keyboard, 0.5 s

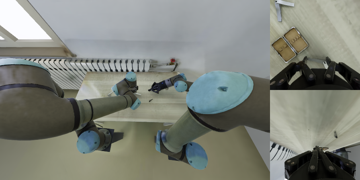R 122 697 373, -82 58 -7, 8 0 -100, 0. L -46 736 340, 0 100 0, 63 0 78, 76. Camera 770, -3 88 48, 100 4 0

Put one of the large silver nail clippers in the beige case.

R> a92 f14 w38 L> a26 r7 w1 q34 x10
